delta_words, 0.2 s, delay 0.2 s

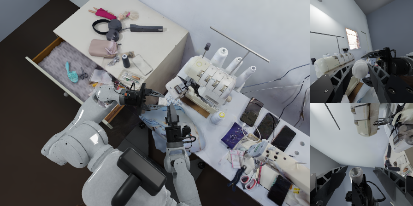R 64 813 243, -11 -21 97, -10 98 20, 69. L 30 792 261, 98 -13 -17, -14 16 -98, 34. Camera 1044, 0 95 31, 100 0 0

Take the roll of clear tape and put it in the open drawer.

R right 0 tipaway 0 open 1 L left 43 up 39 away 47 tipnear 7 ccw 13 tipleft 5 close 34
